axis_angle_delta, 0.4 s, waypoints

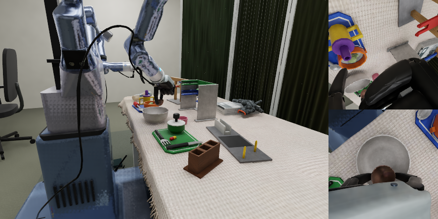R 301 -13 94, -18 13 -97, 57 82 0, 39, tips -11 68 132, -10 128 139, -16 85 83, -34 84 78, -53 89 76. L 341 317 169, 40 -54 -74, 89 5 45, 104, tips 19 35 127, 20 156 135, 23 85 77, 39 86 69, 57 92 62. Camera 102 -782 286, 27 92 -28, 96 -28 0

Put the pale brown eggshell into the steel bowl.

right position: 0.1 0.0 -2.6; gripper: 3.5; thumb: 0.0 0.0 0.0; index: 0.0 0.0 0.0
